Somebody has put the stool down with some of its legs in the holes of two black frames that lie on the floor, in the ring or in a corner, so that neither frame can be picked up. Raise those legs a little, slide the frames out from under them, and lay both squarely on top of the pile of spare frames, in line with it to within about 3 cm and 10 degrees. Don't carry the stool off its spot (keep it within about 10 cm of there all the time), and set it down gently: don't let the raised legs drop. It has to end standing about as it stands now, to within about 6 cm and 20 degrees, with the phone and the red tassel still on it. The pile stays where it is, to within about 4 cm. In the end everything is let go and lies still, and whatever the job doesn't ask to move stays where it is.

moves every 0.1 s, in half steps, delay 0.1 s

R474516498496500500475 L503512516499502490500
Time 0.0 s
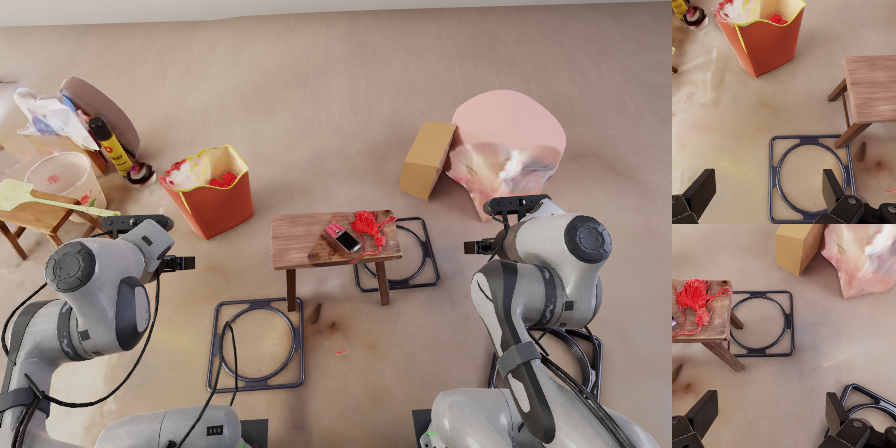C556 R588698365500587549600498505089e577655214 L406699358497587548600501504088e428655207

R450532494492500499475 L505524533498504482500
R430544492488500499478 L508534547496504474500
R417552490486500501488 L513538559497506468500
R413554488486502501500 L516540568497508466500
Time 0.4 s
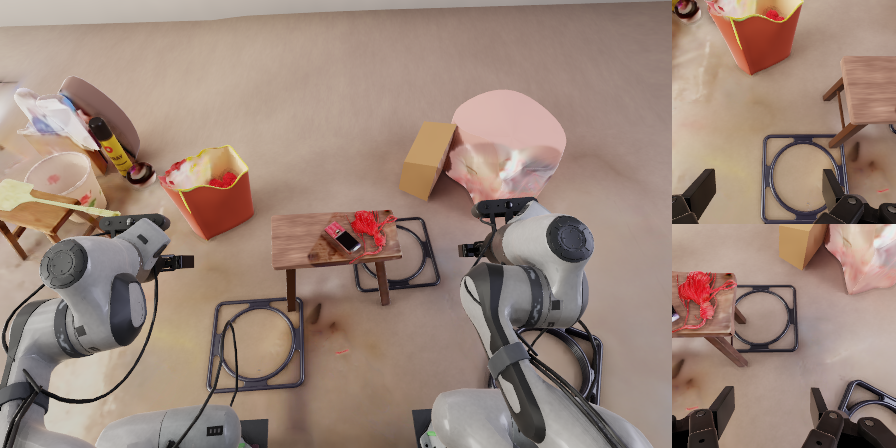C556 R583702364500589546600497505065e577654214 L405702360503588547600495504088e426651210

R413554488486502503500 L518536572497510466500
R433542490488502503500 L515524562497508472500
R433540490488502503500 L514522564497508472500
R428542492488502503500 L512520565499508472500
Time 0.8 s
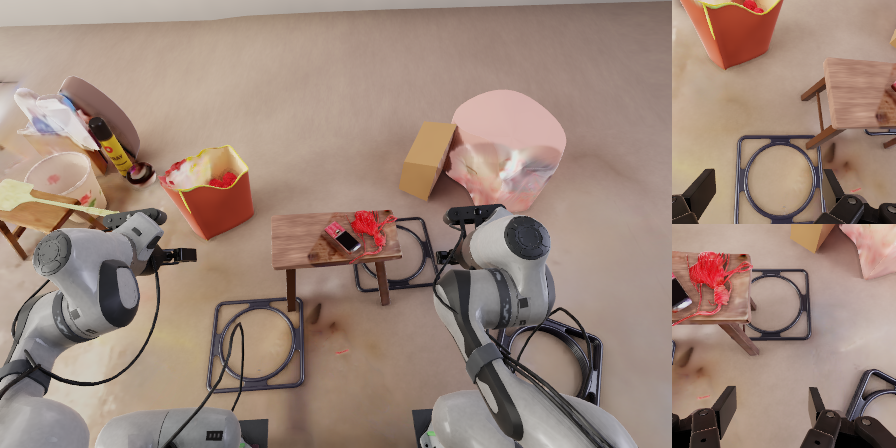C556 R571710363501591541600497506063e578652216 L406709367517588545598480502088e418643219

R417548490488502501500 L512524571499508468500
R430540492490502501500 L511520561498506474500
R430542494490502501500 L511522561498506474500
R426544495490502501500 L510524563498506474500
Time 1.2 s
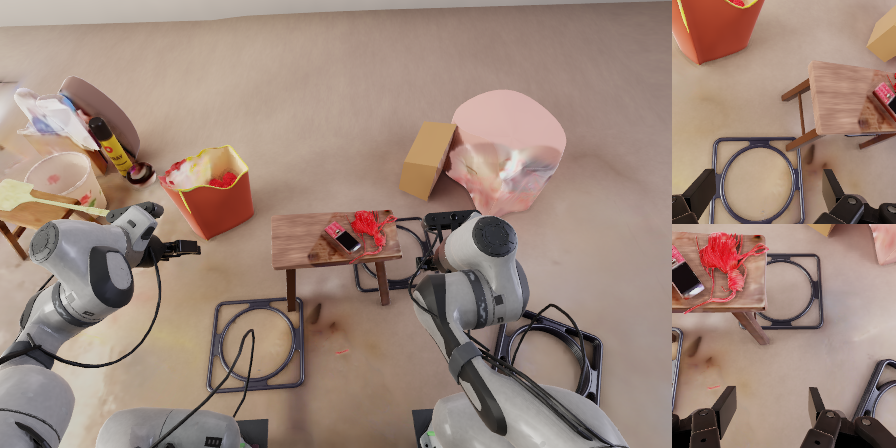C556 R561716361501594535600497506063e579649220 L408714373530585542594466500088e411638229

R418550495488502503500 L512528569499506470500
R430540498490502501500 L509522559500504476500
R428540499490502501500 L509526561500504476500
R424540501490502503500 L511526561500504474500
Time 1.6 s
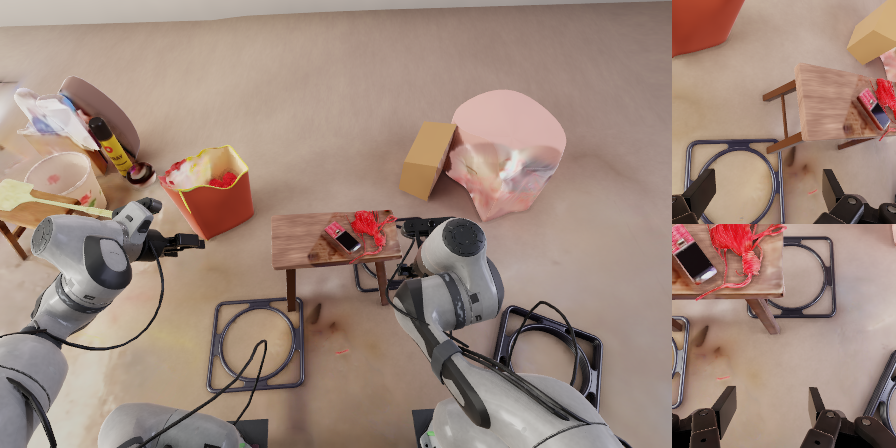C556 R552723359501596529600497506063e579644224 L409719380543581540589454499088e405634240

R412542500488502503500 L512530565499506470500
R426532501490502503500 L509524557500506476500
R421534503490502503500 L511528555498506476500
R417536503488502503500 L515528554496506474500
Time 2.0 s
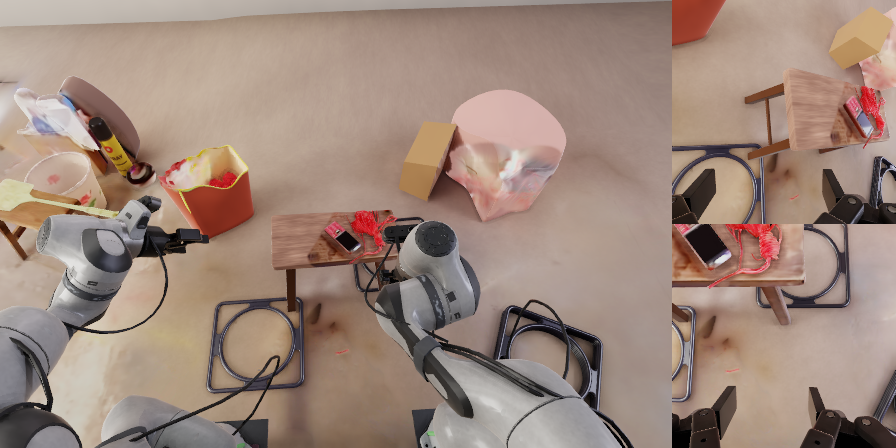C556 R542730358502597524600497506063e578640231 L410724386553575539582443498088e401631252

R408542500488502503500 L519530556497508470500
R422534501490502503500 L514524549498506478500
R419538503488502503500 L511528551498506478500
R415542502488502503500 L515530552498508476500
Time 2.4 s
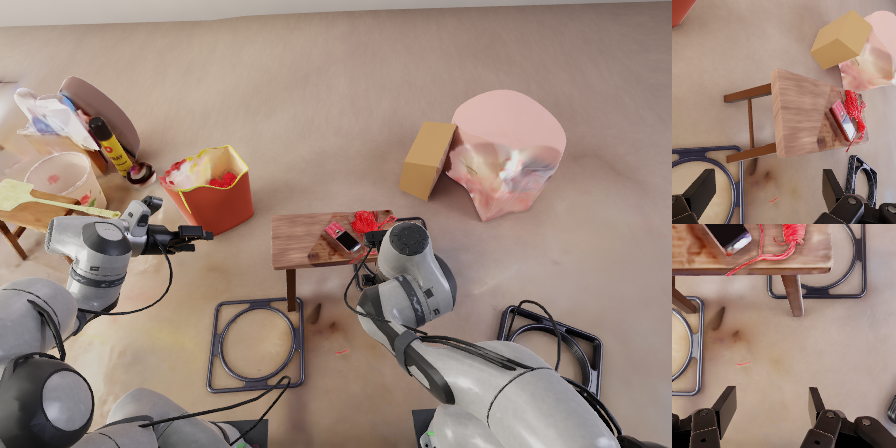C556 R532736357502598519600497506063e576635239 L413730391564568536573432498088e401629265

R408548500486502503500 L519536554499508472500
R420538501488502503500 L510532549500506482500
R420544501486502503500 L509540551497506486500
R417548503486502505500 L515542554497508484500
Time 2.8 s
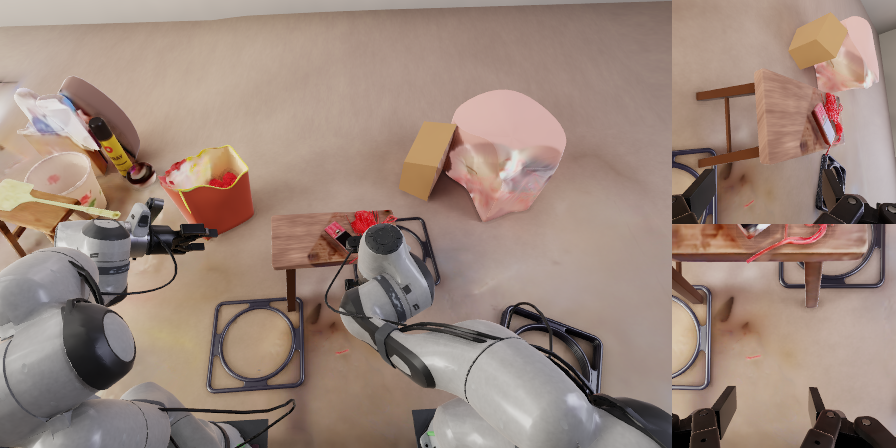C556 R523743356503599514600497506063e573631249 L416734395575557534561421498088e409629283

R411554502486504503500 L519550554498508480500
R425546503488504503500 L508550545497506486500
R427550505488504503500 L510558541495506484500
R429554510488502501500 L516554542496506478500
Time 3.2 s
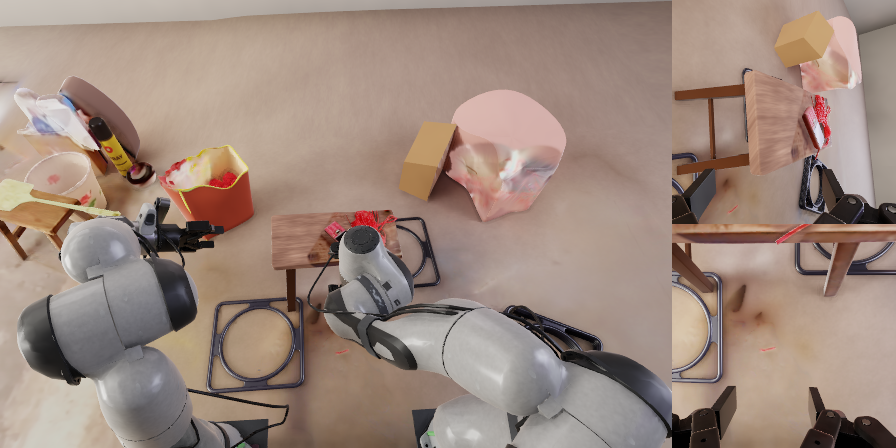C556 R512751354502600507600498506063e569628261 L420739401582549531552415498088e423634303

R427562511486502501500 L520550542499508472500
R441552513488502501500 L515540537500506478500
R438558515490502501500 L517542536500506476500
R438562517494504501500 L523540538500506474500
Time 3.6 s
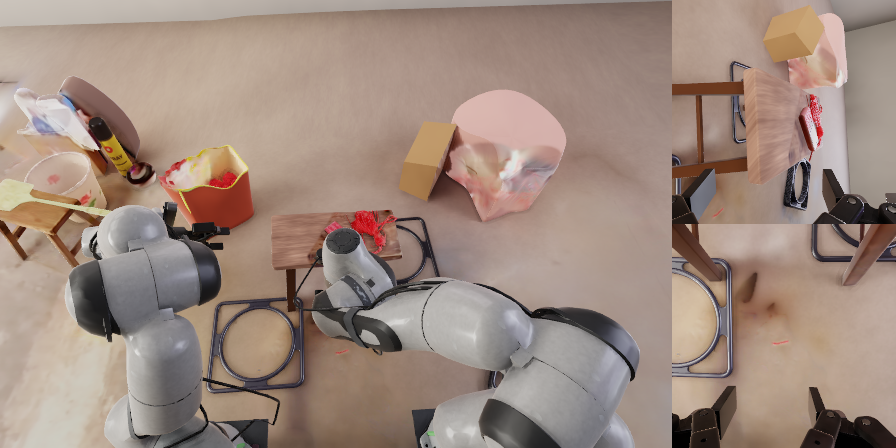C556 R504759353502600501600498507063e566627275 L423747404588540528542409499088e427643319

R432570514 L528542541499506470500
R443558513 L523534534500506476500
R443564511 L523538534500506474500
R444568515 L525536536501506472500
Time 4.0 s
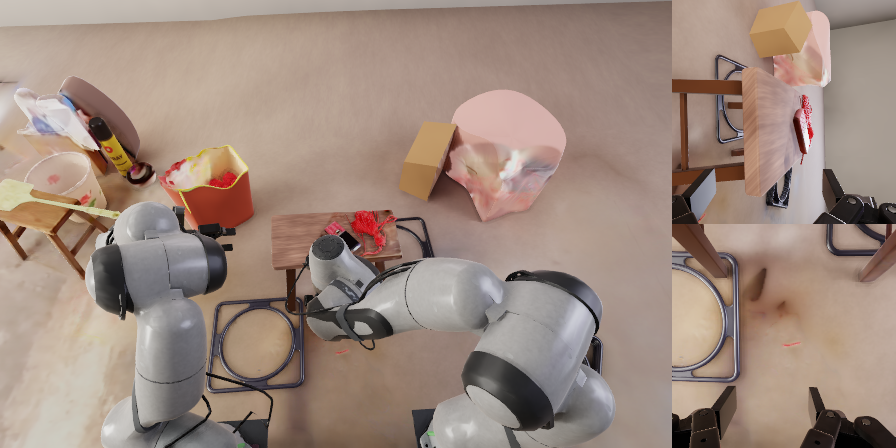C556 R497768353502600500600498506063e563629289 L427754408592529525530405500088e425652329

R440576515 L529538539501506468500
R447564511 L521532532500504474500
R447570509 L525532532501504472500
R447574511 L531526533501504470500
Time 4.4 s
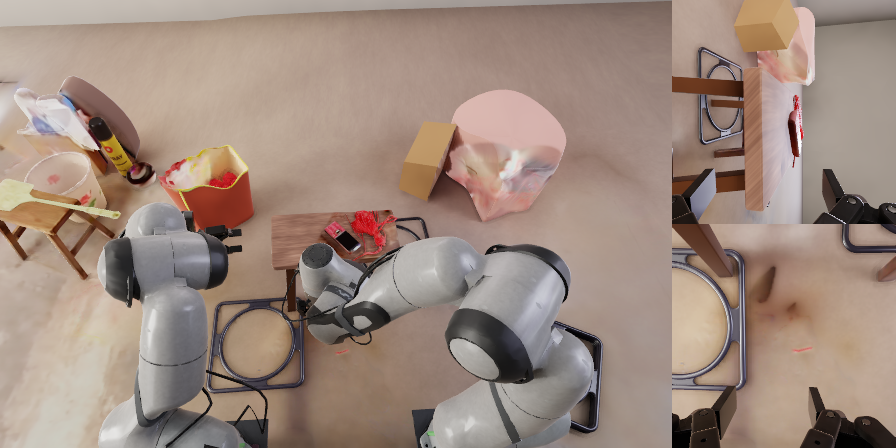C556 R491778353502600499600498506063e560633303 L431760411596517523517402501088e422662337

R447582513 L537524535499506466500
R455568512 L529518531499504472500
R455574512 L535518531500504480500
R456578516 L543516534499502486500
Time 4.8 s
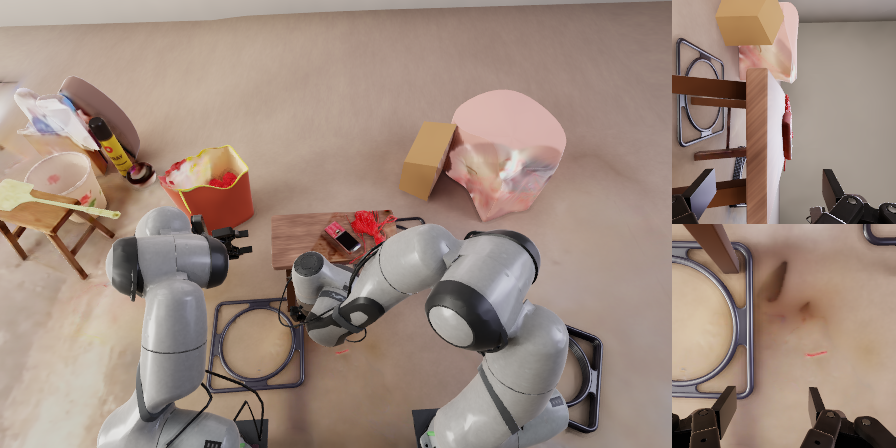C556 R485789353501600498600499506063e556639314 L437765414598505521505400502088e420671342

R454588518 L555512535499502488500
R460574516 L547504532499500490500
R458578516 L551504531499500494500
R458580518 L555504531
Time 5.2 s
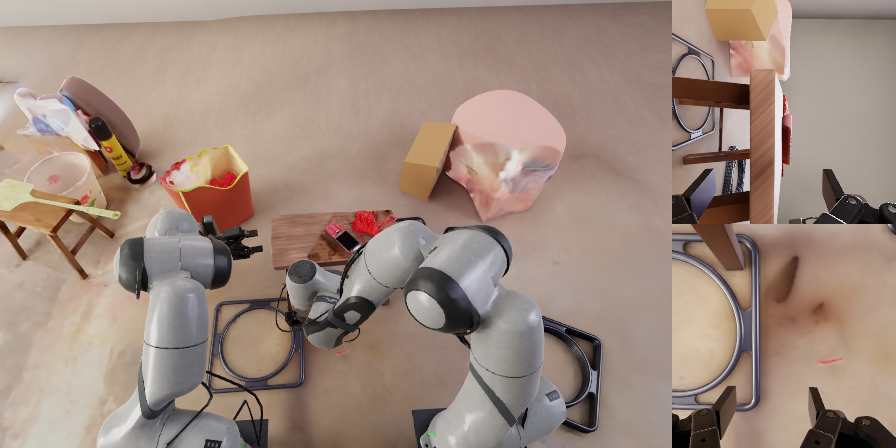C556 R481800354501600498600499506063e550647322 L444768416598500519499400502088e420676344

R454588520 L565504532
R460574516 L558502529
R460578516 L562502528
R460580518 L560500526
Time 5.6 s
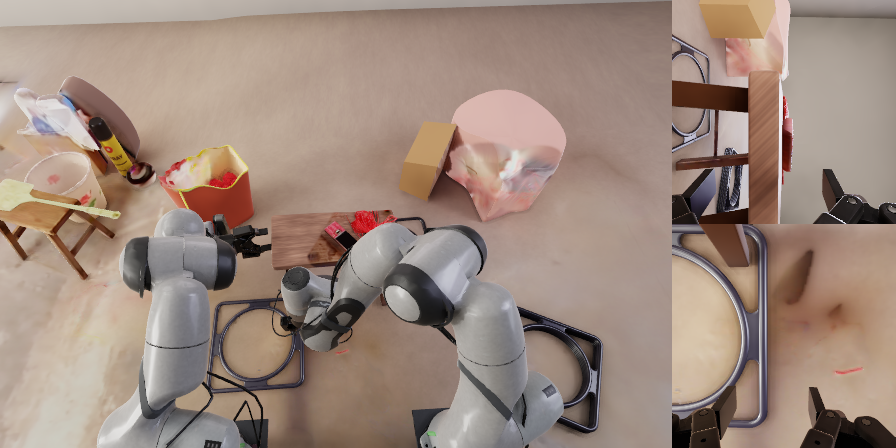C556 R476811354501600497600499506063e543655327 L452769419598498518498400501088e422676344

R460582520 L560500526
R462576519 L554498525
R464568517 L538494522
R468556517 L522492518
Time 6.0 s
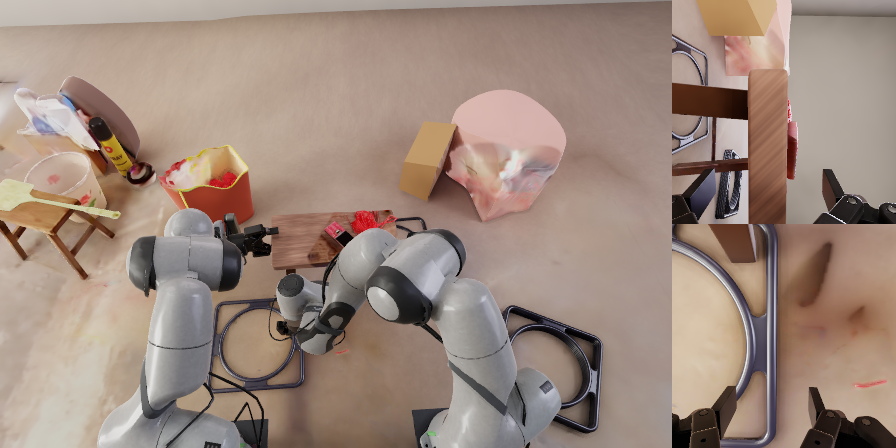C556 R472821354501600497600499505063e537663331 L460771420598498518498400501088e425677345

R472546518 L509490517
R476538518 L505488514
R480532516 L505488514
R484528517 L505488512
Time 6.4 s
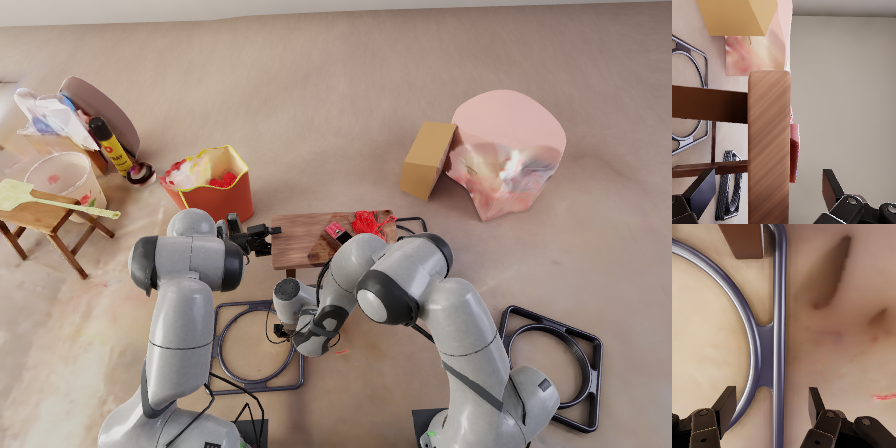C556 R469828355501600497600499505063e533669333 L461771421598499518498400502088e426677344

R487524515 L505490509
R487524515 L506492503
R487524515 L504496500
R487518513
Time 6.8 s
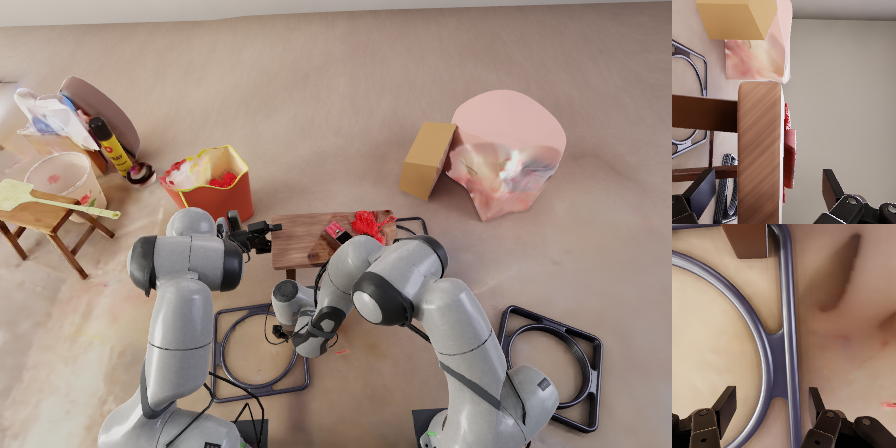C556 R468831355501600497600499505063e532672333 L461770423598499519499400502088e426676344

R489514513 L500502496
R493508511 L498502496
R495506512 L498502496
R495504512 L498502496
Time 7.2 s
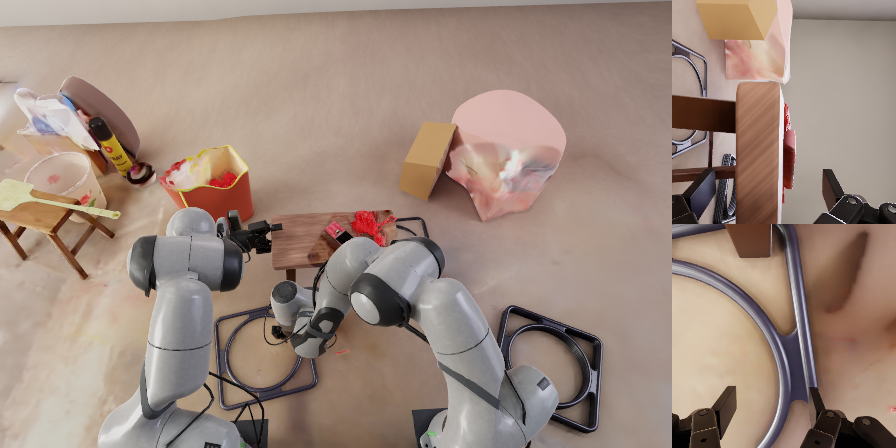C556 R467833355501600497600499505063e531674333 L462770423598499519499400502088e426675344

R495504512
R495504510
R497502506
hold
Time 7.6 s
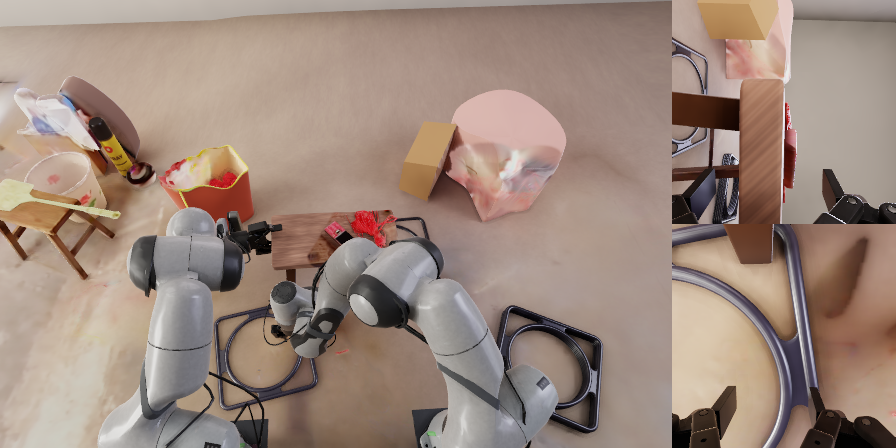C556 R466833356501600499600499505063e530674333 L462770422598499519499400503088e426675344

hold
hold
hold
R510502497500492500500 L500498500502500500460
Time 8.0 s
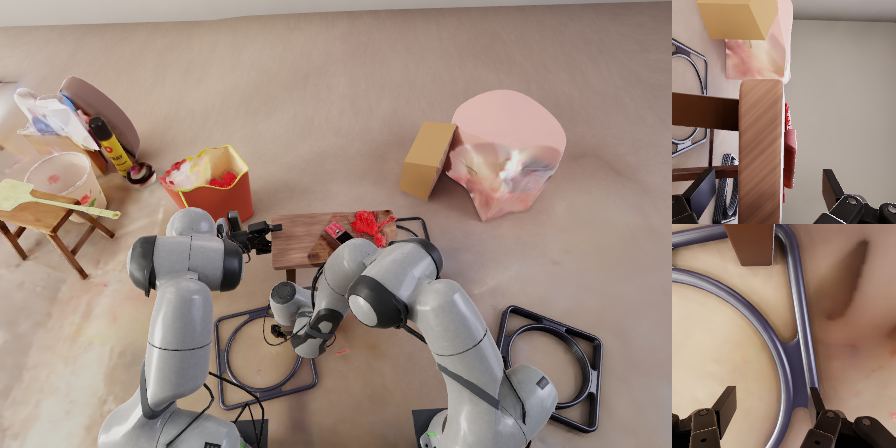C556 R466833357501600499600499505063e530675333 L462770422598499520499400503088e426675344

R521504492500484500500 L500500498502500500460
R531506489500476500500 L500500498502500500460
R542506484498470500500 L500500498502500500460
R540514482498474500500 L500500500500500500460
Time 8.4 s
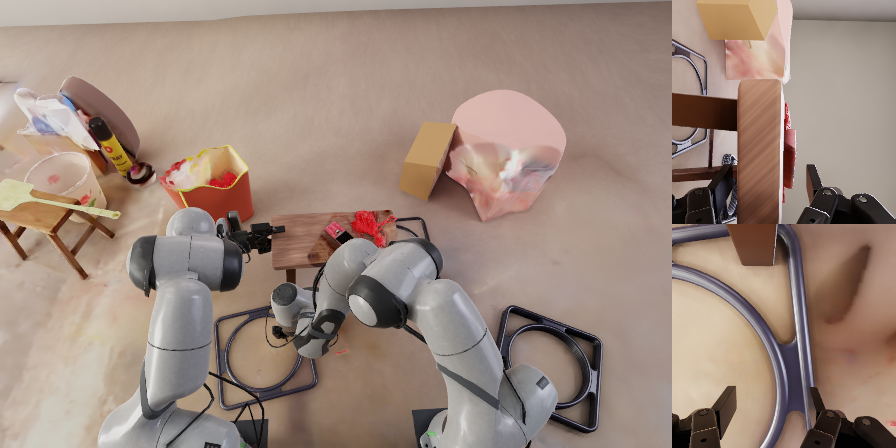C556 R468834357502600500599498511063e530675333 L461770422598499520499400502060e426675344

R536520483496478500500 L500500500500500500460
R527528486496486500500 L500500500500500500460
R519530488496490500500 L500498500500500500465
R511530491498494502500 L502492500502500498473
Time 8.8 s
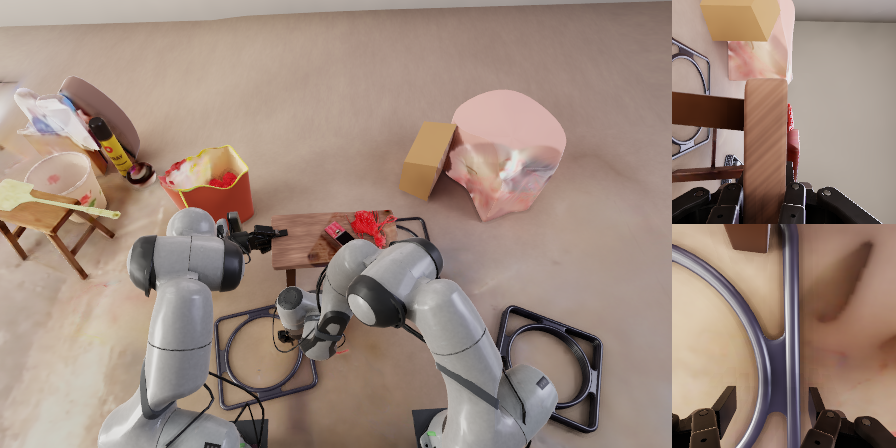C556 R472838355502600500598498519063e530676334 L461771422598500520500400503027e426675344

R505526494498494502500 L502492500502500498473
R500522498 L502492500502500498473
R498520500 L502492500
R498520502 L502492500
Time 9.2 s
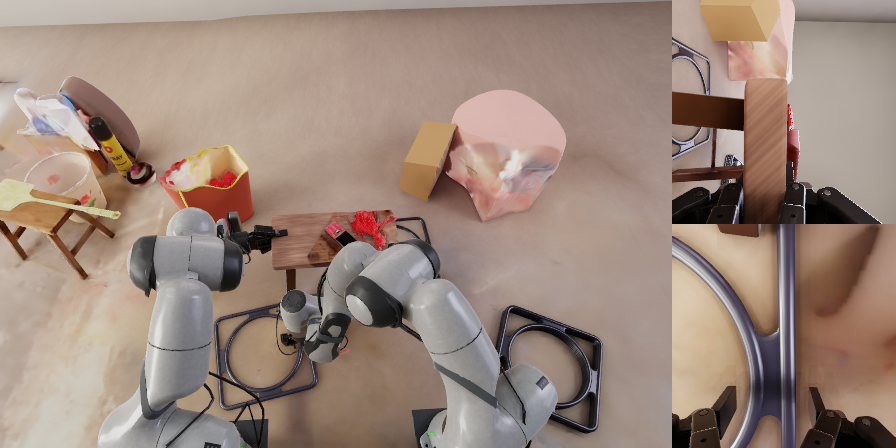C556 R473842354502600499598498520063e529679335 L461771422598500520500400503027e426675344

R498516502 L502492500
R498514502 L502492500
R498512502 L502492500
R498508502 L502492500
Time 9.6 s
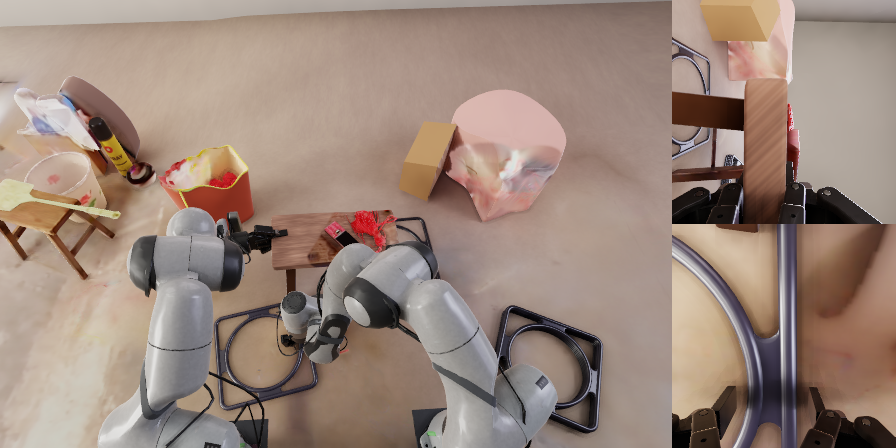C556 R473844354502600499598498520063e528681335 L461771422598500520500400503027e426675344

R500504502 L502492500
L502492500
L502492500
L502492500
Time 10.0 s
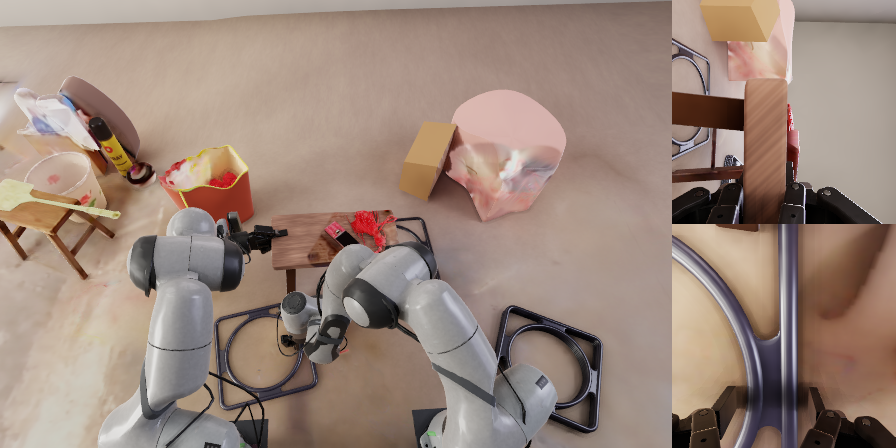C556 R473845355502600499598498521063e528682335 L461771422598500520499400503027e426675344

L502492500
L502492500
L502492500
L502492500
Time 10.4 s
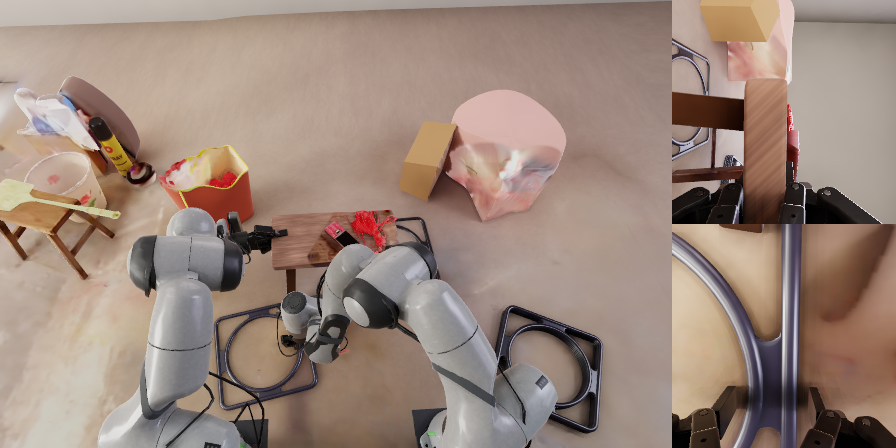C556 R473845355502600499597498522063e528682335 L461771422598500520499400502027e426675344

R500500498500502500460 L510478501500502502490
R500500498500502500460 L518466502499502506490
R500500498500502500460 L528454501499502510490
R502502498500502498460 L530452501499500514490
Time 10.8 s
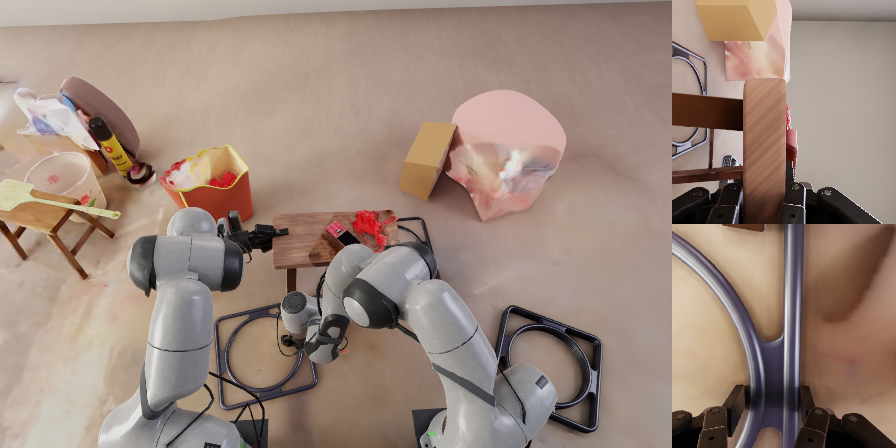C556 R472844355501600500597499523049e528682335 L463769423598500520500400501028e427674343

R505498494500502498460 L526456498497500512490
R505498494500502498460 L522460498495500512490
R505498494500502498460 L516466495493500509490
R505498494 L512470497493500507490
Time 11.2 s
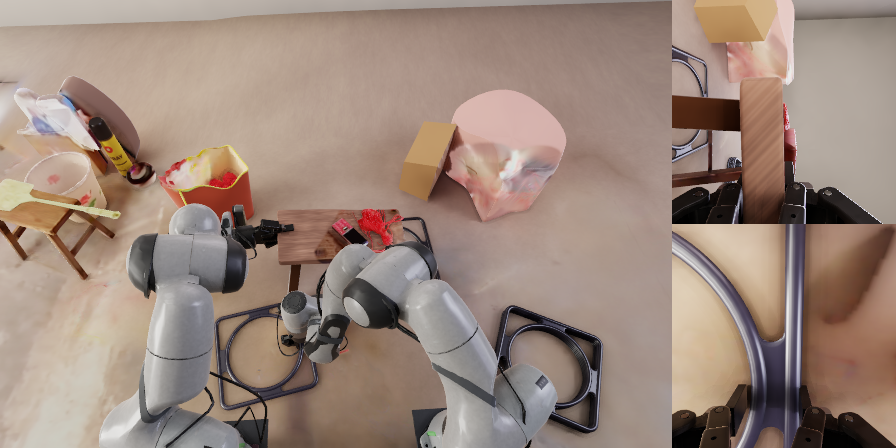C556 R472844355501600500597499523047e528682335 L467764423598505520505400500028e430668340

R505498494 L510472497493502507490
R505492494 L506476499493502505490
R505488494 L502480498494502503490
R505482494 L498484498494502503490
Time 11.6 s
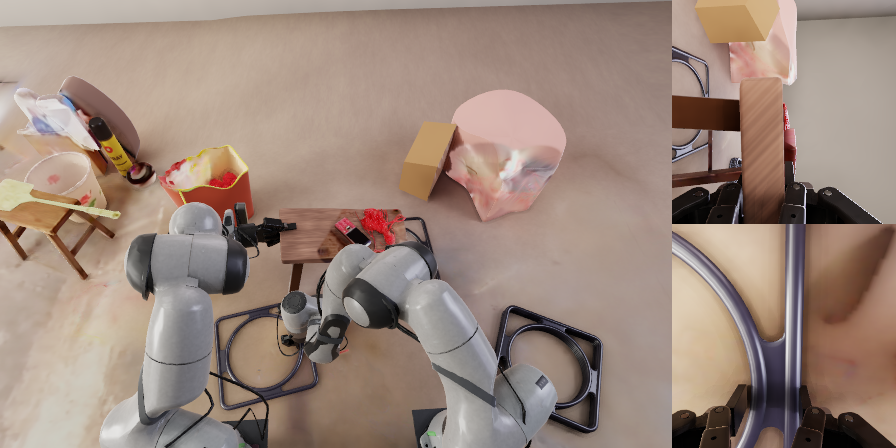C556 R472844355501600500597499523047e528682335 L469762423598507521507400500028e431665338

R505478494 L496486500494502501490
R505478494 L496486500494502501490
R507478495 L496486500494502501490
R507478495 L496486500494502501490
R507478495 L496488498494502501490
